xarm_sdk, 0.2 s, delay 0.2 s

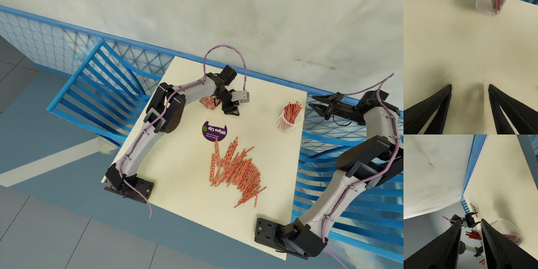R 573 -356 109, 42 83 -36, -40 -19 -90, 32. L 490 -40 23, 7 -67 -74, -98 -20 9, 60. Camera 40 12 699, 36 11 -93, 29 -96 0
right.set_servo_cartesian([573.0, -356.0, 109.1, -112.0, 14.6, -32.4])
right.set_gripper_position(304)
left.set_servo_cartesian([490.2, -39.9, 23.1, 172.9, -41.9, -73.8])
left.set_gripper_position(572)

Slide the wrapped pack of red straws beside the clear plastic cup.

right.set_servo_cartesian([573.0, -355.9, 109.2, -112.0, 14.5, -32.3])
right.set_gripper_position(301)
left.set_servo_cartesian([511.0, 26.4, 53.1, 176.2, -44.0, -63.5])
left.set_gripper_position(582)
